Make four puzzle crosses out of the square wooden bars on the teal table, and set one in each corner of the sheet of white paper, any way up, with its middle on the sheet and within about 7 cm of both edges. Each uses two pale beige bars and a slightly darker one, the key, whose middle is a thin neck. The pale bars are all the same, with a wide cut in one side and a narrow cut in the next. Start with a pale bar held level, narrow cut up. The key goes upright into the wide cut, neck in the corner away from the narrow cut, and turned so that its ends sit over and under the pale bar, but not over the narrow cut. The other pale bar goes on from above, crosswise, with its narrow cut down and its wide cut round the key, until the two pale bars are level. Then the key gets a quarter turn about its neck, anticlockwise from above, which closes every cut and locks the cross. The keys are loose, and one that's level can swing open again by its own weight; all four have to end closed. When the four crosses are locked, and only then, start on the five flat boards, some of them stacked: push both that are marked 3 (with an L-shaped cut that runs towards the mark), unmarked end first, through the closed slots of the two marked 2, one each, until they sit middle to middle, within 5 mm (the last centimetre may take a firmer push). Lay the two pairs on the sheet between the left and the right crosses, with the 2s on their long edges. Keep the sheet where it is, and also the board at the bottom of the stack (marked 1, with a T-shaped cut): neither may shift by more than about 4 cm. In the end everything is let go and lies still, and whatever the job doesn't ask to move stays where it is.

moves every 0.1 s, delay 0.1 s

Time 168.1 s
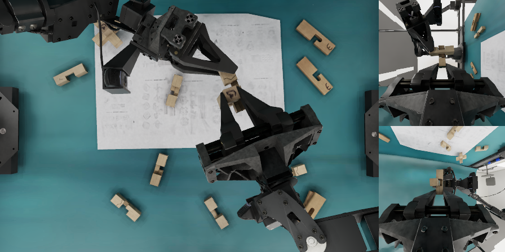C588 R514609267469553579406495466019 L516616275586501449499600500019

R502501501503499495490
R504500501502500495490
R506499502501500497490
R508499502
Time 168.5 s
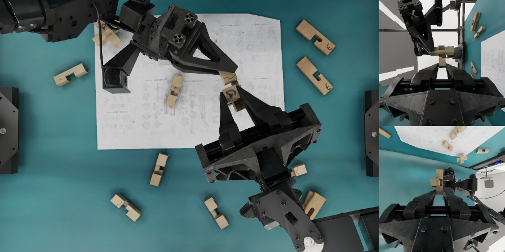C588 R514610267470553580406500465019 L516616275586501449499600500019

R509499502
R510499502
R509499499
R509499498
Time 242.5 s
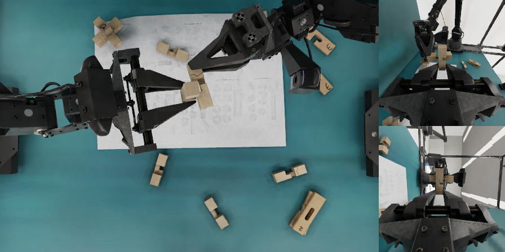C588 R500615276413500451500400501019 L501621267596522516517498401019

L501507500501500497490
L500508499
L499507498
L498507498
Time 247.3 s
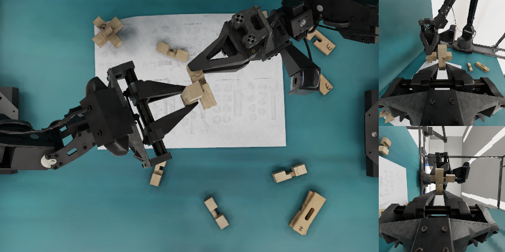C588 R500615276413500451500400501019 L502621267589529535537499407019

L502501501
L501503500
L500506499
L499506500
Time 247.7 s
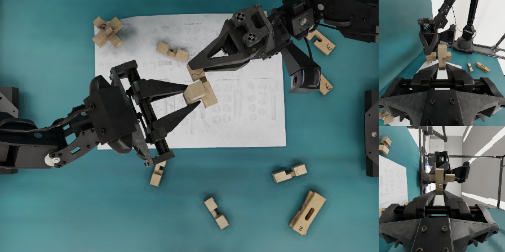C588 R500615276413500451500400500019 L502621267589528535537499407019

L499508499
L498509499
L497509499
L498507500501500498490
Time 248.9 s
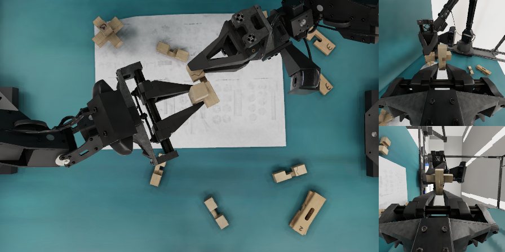C588 R500615276413500451500400501019 L504623267591521536537499407019

L497502501
L498502500
L498502500
hold
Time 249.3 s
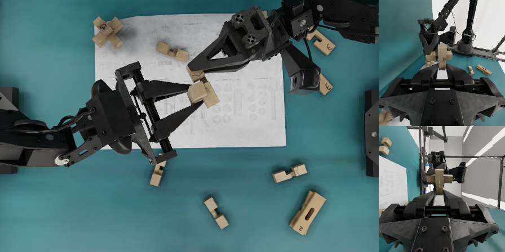C588 R500615276413500451500400500019 L504623268591521536537499407019

hold
L501501501501494499490
L503501502503489497490
L506500501503492496490
L509499501503496496490
L510499501
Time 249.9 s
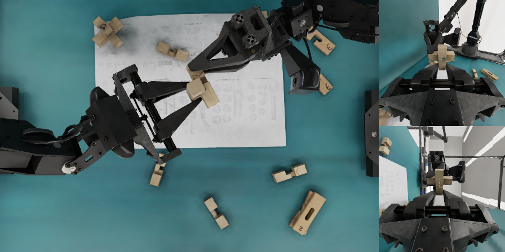C588 R500615276413500451500400500019 L504623269588517545546499411019

L511499500
L510500500
L510499501
L509499498
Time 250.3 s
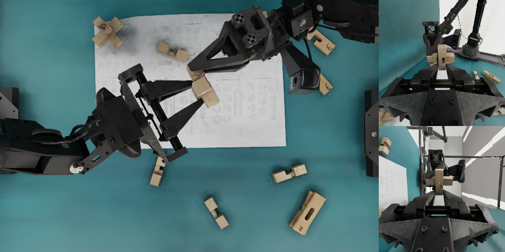C588 R500615276413500451500400501019 L506623270588515546547499411019

L508500495
L507500494
L506499493
L506500493
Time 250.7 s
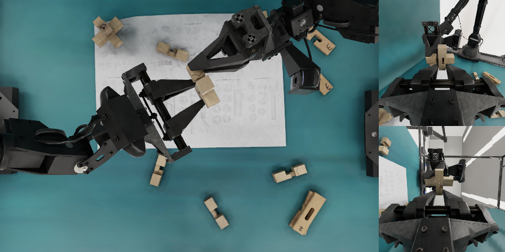C588 R500615276413500451500400501019 L507623270587515547547499412019

L505500493
L505500493
L504500493
L504500493
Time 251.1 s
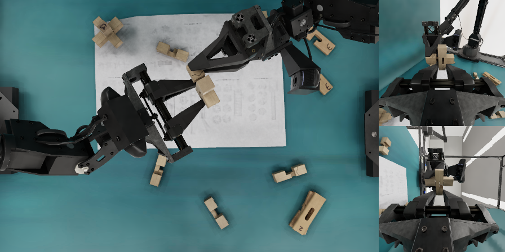C588 R500615276413500451500400501019 L507623270587515547548499412019

L504499494
L503499495
L502499497
hold
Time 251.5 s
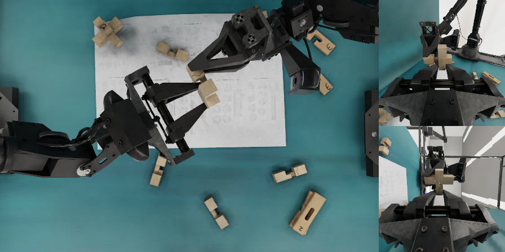C588 R500615276413500451500400501019 L508623269587515546547499412019

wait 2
R500501501500500500519
R500500501500500500519
R500501501500500499515
L499497503
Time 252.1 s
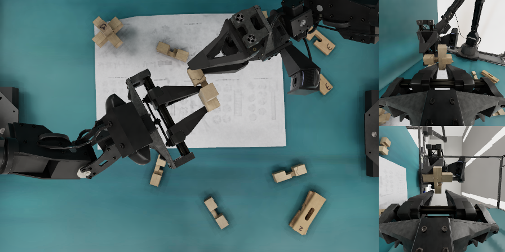C588 R500615276413500451500400501035 L508624267588516545546500411019

L499498505
L499498505
L499498503
R500500500500492500500 L499498503
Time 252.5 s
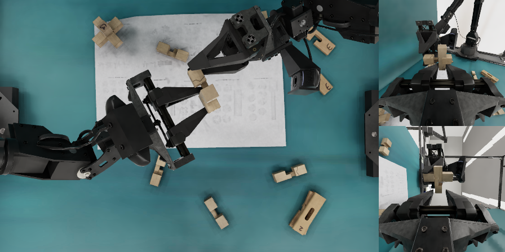C588 R500615275413500451499400501036 L508623267588516545545500411019

R500499499500485500500 L499499503
R501501500500480500500 L500499502
R502504501500478500500
R502504500500478500500
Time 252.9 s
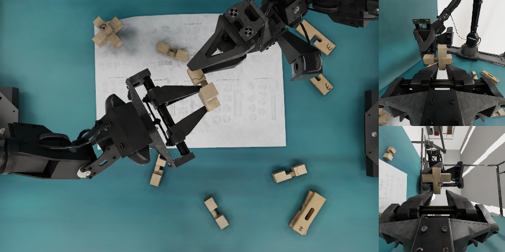C588 R500614275423500436500400501036 L508623268588516545546500411019

R501504500500478500500
R501504499499478500500
R502504500499478500500
R502503499500485499500
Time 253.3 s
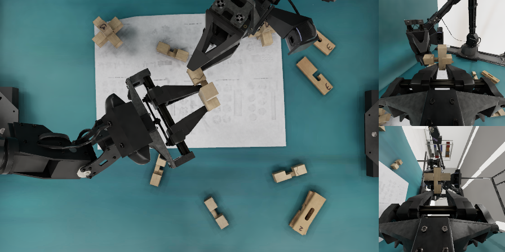C588 R500614275445499416500400502036 L508623268588515545546500411019

R500503499500493499500
R499502499
R499502499
R499502499
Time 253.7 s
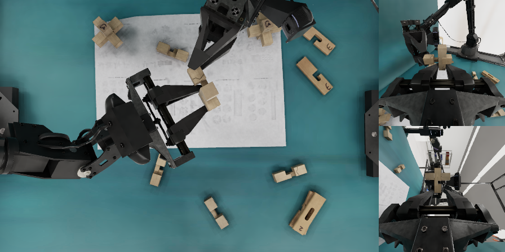C588 R501615275450499414499400501036 L508623268588515546546500411019

R499502499
R500502499
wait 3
R501502497
R502503494
R502502493
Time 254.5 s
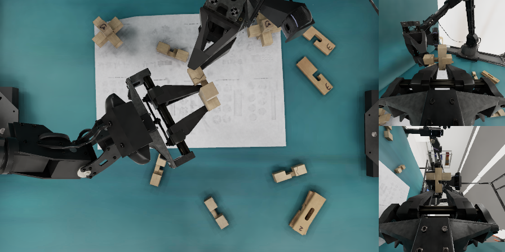C588 R501615275450499413499400501036 L508623268588515546546500411019

R502502492
R502500494500500501464
R502499496500500501464
R502498497500500501479
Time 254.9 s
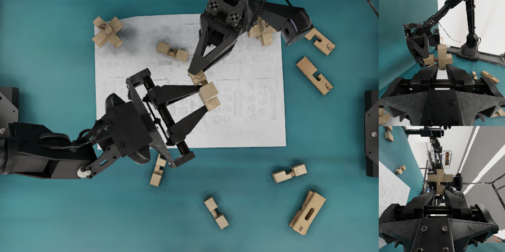C588 R501616274450499413499400502019 L508623268588516546546499411019

R502499497501500500483
R502499497501500500483
R502499497501500500483
R502499497
R501499497
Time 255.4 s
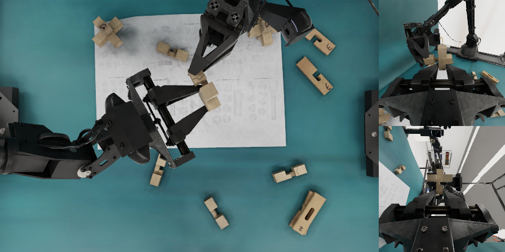C588 R501616274450499414499400502019 L508623268588515545546499411019

R501499498
R501500498
hold
hold
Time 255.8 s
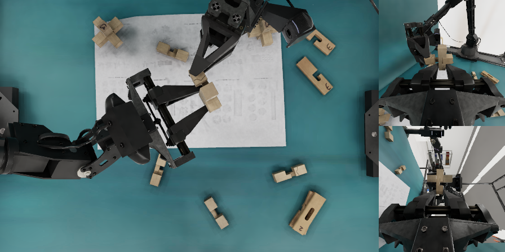C588 R501616273450500414499400501019 L508623268588515545546499411019

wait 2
L501500499499501499490
L501501498498502497490
L503500492498502498490
L503502488
L502502490
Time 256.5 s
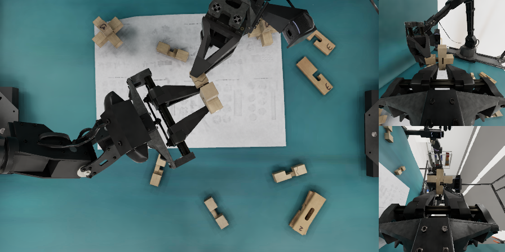C588 R501615273450499413500400501019 L509623268588514545546497411019

L502502491
R500501503 L503502493
R500501503 L503502493
R500501503 L503502493
R500501503 L502501493
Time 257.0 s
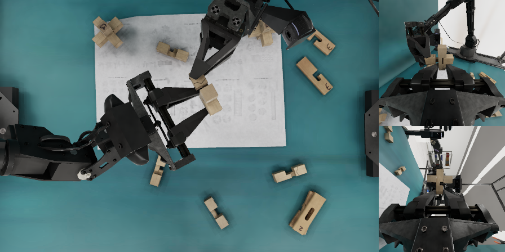C588 R501616272451500413499400501019 L509623267588515545546496411019

L502502494
L502501496
R499501502 L501501497
R499500502 L500500497
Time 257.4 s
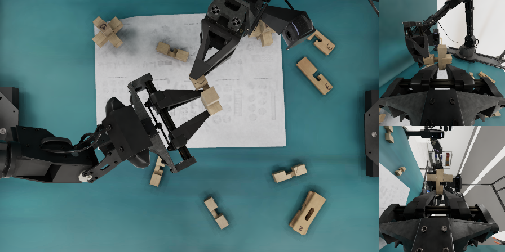C588 R501616272451500413499400501019 L509623266588514545546496411019

R499500502 L500500498
L500500498
L500500498
L500500498
L500500498
L500500498
L500500498
L500500498
L500500498
L500500498500500500528
L500501499500500500528
L500500499501500500523
R501499498 L499500506500498500505
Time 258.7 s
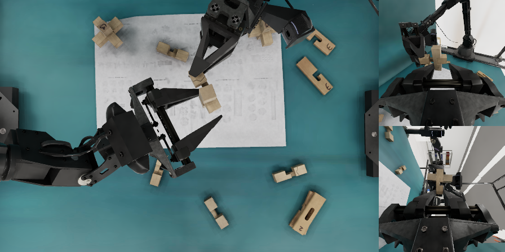C588 R501616273449500414499400501019 L509623264589514543544497410043

R501498497 L499501507
R501498497 L499501506
R500499496 L499501506
R500499497 L496500503
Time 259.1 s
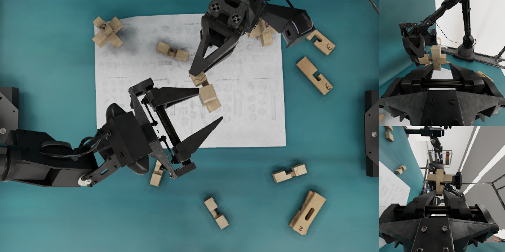C588 R501616273449500414499400501019 L509623264589514543544497410045

R500499497 L494500500
R500499497 L489500497
R500499497 L485499494
R500499498 L485500475493506499500
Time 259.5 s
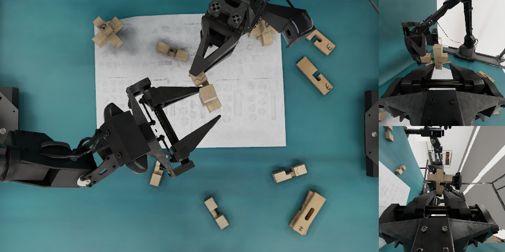C588 R501616273450499414499400501019 L508623264588515545546497411045

R500499498 L488503458486512499500
L501514435473521502500
L513524419464527506500
R499499500500506500490 L513533415459526515495
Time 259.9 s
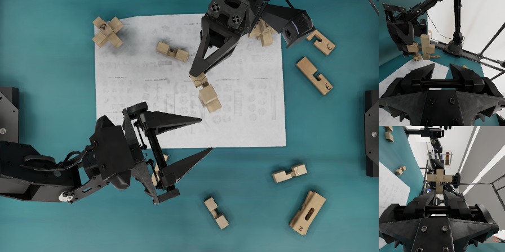C588 R501616273450499414499400501019 L506626248594523525531476408045

R498498501500513500490 L510538415459524522495
R499497503500521501490 L496547422463518532500
R499497505500525501490 L485553431468513539500
R499498507500527500490 L481542450477507534500
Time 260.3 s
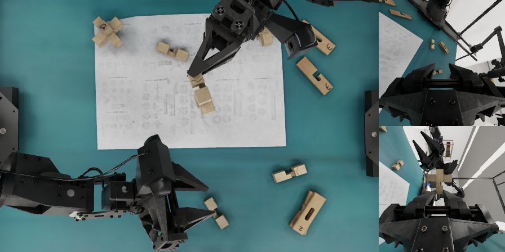C588 R500616273434499425500400501019 L506642217580557480526438426042

R500500505500518499490 L481531471486501528500
R501501503499509499490 L486520491496497519500
R500501502499513499490 L477530492498494529500
R500501502500516500490 L467537502502486538500
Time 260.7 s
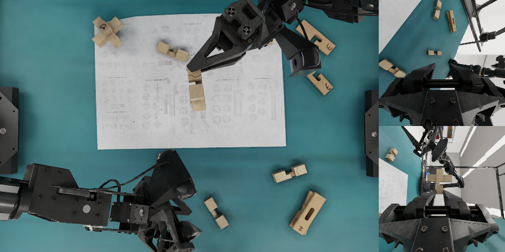C588 R500615276421500439500400500019 L500651210559576473549439437042

R500500501500516500490 L459539512506479544500
R501502501499510499490 L461526529515471539500
R501502501499505499490 L464516542522466533500
R502503501 L472504545525467523500
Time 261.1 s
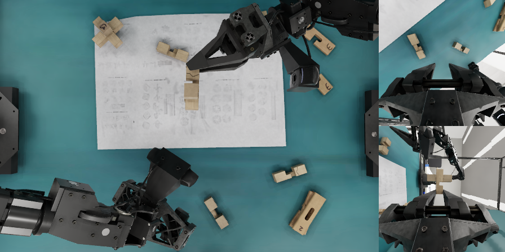C588 R499615276413500450500400500019 L488661216525597494585475453042

R502503500 L478496543525469516500
R502504499 L487495527517481509500
R502502499 L493497513509493505500
R502502500 L497499503503499502500
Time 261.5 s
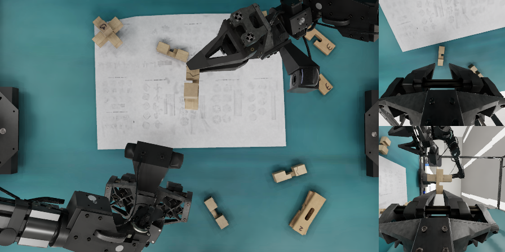C588 R500615276413500451500400500019 L482661228506597524598499479042

R501501500 L497499501
L497500501
L497500501
L498500500
